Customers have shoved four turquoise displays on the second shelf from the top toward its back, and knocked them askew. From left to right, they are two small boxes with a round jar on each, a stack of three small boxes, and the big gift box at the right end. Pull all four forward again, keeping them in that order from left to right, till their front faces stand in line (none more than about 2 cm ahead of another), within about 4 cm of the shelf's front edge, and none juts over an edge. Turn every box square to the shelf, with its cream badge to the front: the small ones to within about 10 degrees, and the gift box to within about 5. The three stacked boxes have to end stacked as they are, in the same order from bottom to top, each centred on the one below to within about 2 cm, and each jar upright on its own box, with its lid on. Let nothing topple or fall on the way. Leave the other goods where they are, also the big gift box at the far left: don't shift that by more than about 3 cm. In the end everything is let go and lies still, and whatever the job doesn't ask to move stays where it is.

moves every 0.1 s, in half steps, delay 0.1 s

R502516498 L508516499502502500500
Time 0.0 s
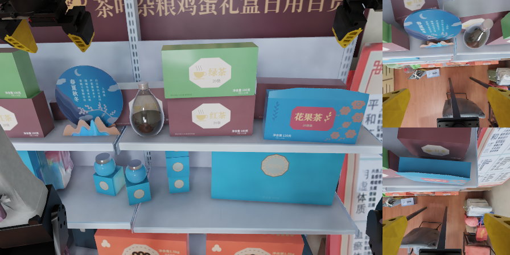C528 R585526379500588548600502497095 L440524385505588547600499492094

R506532497502496500500 L516532498502506500500
R509552493504494500500 L529554495504510500500
R511558493510490499500 L536556498512512503500
R510556497516488498500 L540558501516512504500
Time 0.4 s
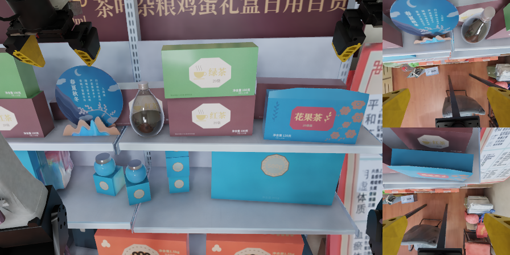C528 R586534377499590544600503497095 L443533383507590544599498488094

R512556503518486498500 L538556506520512502500
R511554509518484498500 L537556514520510502500
R513556512518484498500 L536558516520510502500
R506534515518486498500 L526532519518506500500
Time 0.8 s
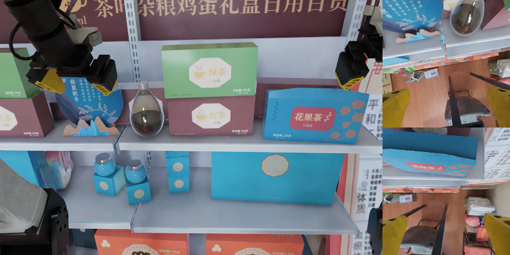C528 R589547375497589546600503500095 L450546381510589545598499479094

R506532515518486498500 L524532519518506500500
R509536513521484496500 L528536517520506500500
R509554507518484498500 L537556510518510500500
R505538507514486498500 L529536511516508500500
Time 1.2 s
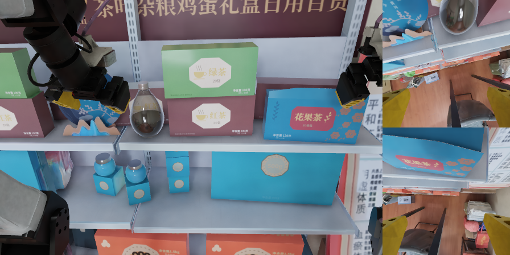C528 R591556374495587549600503504095 L456556380513587548596501473094

R505534513516486498500 L526532517518506500500
R508536515520484498500 L530534521520506498500
R511556507518484500500 L539554512518510498500
R507540507514486500500 L529536513516506498500
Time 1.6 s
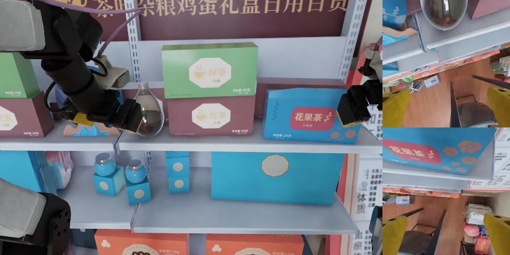C528 R592566373493586551600504507095 L461566380516586549594502467094

R505536513518486498500 L528532519518506498500
R506540517520484498500 L534534524522506499500
R509560511518484500500 L542552517520510498500
R507542511514486500500 L530536516516506498500
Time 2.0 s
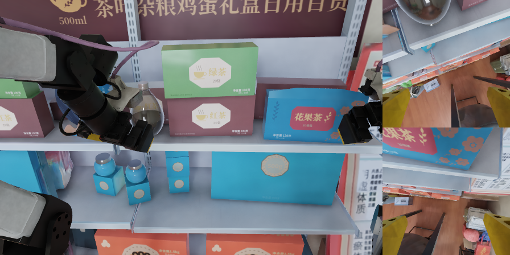C528 R594575372491583554599504511095 L466576379519584551592503461094

R508540515516486498500 L530534523519504496500
R510544517518484498500 L535538528521506494500
R511562513518484500500 L542558523521510496500
R505546511514486500500 L532538520517506496500
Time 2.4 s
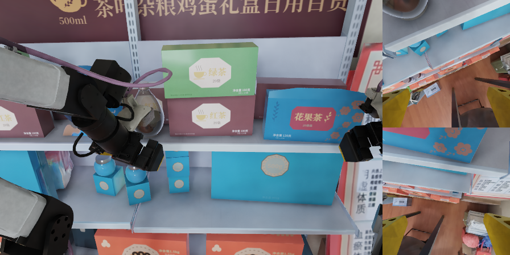C528 R596584372488582557599504515095 L471586378522582552589505455094

R506540517518486498500 L535530528521506494500
R512540521523484497500 L542528535525506493500
R512558517522484500500 L549552528523510493500
R507542513518486500500 L536534522519506494500
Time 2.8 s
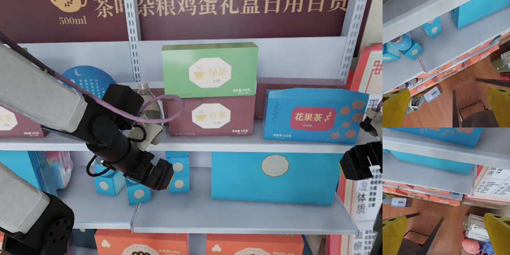C528 R598594372485580559598504518095 L476596378525581553586506450094

R508536521522486499500 L539526533525506491500
R511538525525484497500 L547520544530506487500
R512558521524484501500 L554544538527510489500
R506542517520486500500 L541526533523506491500
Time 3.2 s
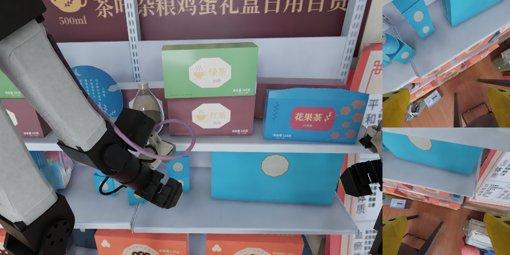C528 R600604373482577562597505522095 L481607378528580554583508445094

R509536523524486499500 L547514544530508487500
R513534532528484497500 L554512552534508484500
R513554530526484501500 L559538547532512487500
R509534525522486499500 L547518544527510489500
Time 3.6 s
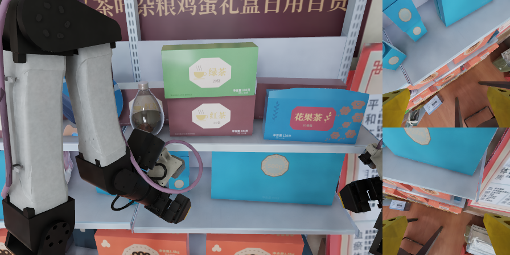C528 R601615374478573564596506526095 L486618379531577555580509441094

R518526538528486497500 L556504561534510484500
R523526547533486496500 L562502571536512482500
R521548547530486501500 L565532564532514485500
R510532533524488501500 L549520544523512489500
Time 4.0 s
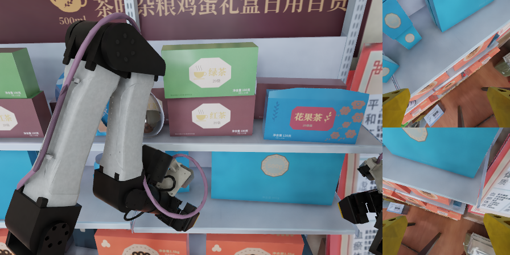C528 R603624378474568569595505531095 L492626384536572560578512438094

R510526539526488501500 L551514546525514489500
R511526546530486503500 L552514552526516487500
R512544552529486507500 L558536557525518489500
R502532534523488509500 L542528539519514492500
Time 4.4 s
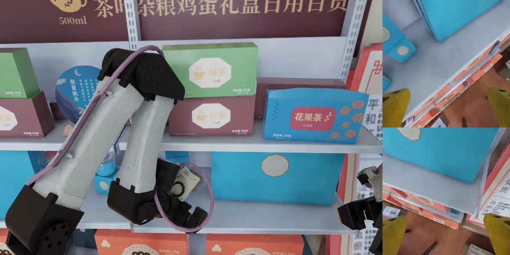C528 R606632383471561574594503535095 L499633391543565563575514435094

R500526536525488509500 L542524539517514492500
R501524544527486511500 L543524547519516490500
R504536551527486511500 L548534556519516490500
R496526536521490512500 L531528542515512494500
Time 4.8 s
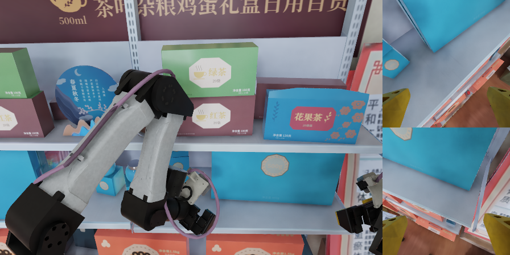C528 R610639390467553578592500539095 L506639397549558565571517432094

R491518529519490514500 L524522535513512495500
R485512528517490514500 L521516531511510495500
R486514531515490514500 L520518533511510495500
R483514524513490514500 L515518526509508495500
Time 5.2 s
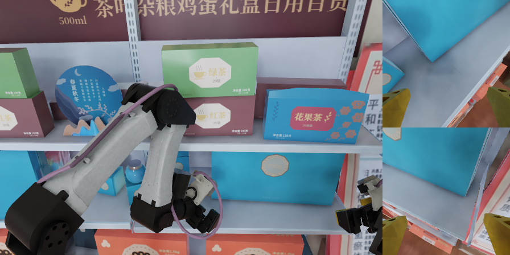C528 R612643396465546582591499540095 L510643404554553566568518429094

R482512518511490513500 L512516519506508497500
R483510512509492513500 L508516515506506497500
R481508510507492513500 L507514513504506498500
R479508508507492513500 L507514511504506498500
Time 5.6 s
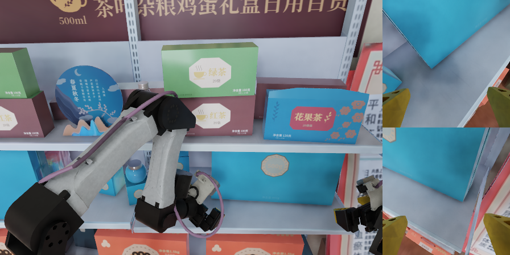C528 R613645399463542583591499542095 L513645407556550566567519428094

R479510510507492511500 L507512511504506498500
R479512508507492511500 L505516511504504498500
R479510504505492511500 L501516506
R478504500503492510500 L498514502
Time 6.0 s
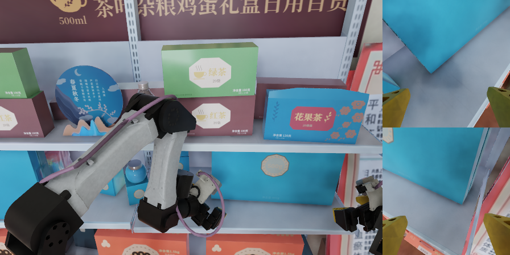C528 R613646401461539584590499543095 L515646409558548566566520427094

R478502498503494510500 L496510500
R478502496503494510500 L496508500
R478502496501494508500 L496508500
R478504496501494508500 L496506500
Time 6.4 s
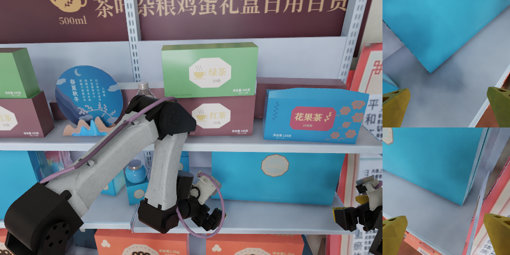C528 R613646402460538584590499543095 L514647409558548566566520427094

R480504496501494508500
R486504496499496506500 L502496502
R494502497 L502494504
L502494504
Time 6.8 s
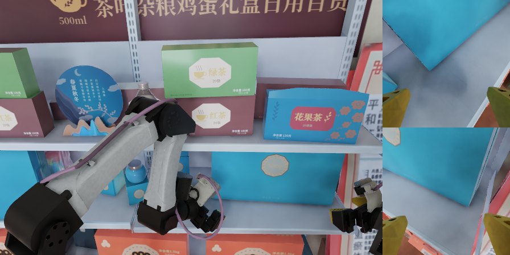C528 R611647401457536583589502545095 L514648409558549565565520427094

L500496502
hold
hold
hold
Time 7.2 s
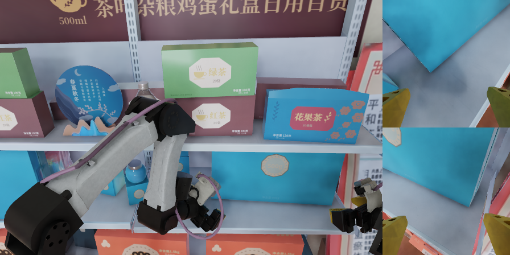C528 R611647401457536583589502545095 L514648409559548566565520427094

hold
hold
hold
R500504514506500501500 L505506511502500500500
R501512528510500503500 L510510521502500498500
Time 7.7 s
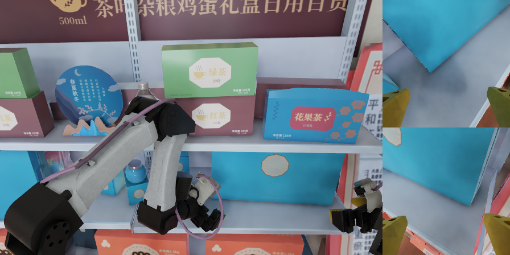C528 R611647401457536583589503545095 L514648409559547566565520427094

R498522552517502506500 L517520542507500495500
R491530565523502511500 L520530553507500495500
R491526576523502513500 L522540559505500494500
R495512578521502512500 L520540553502502496500
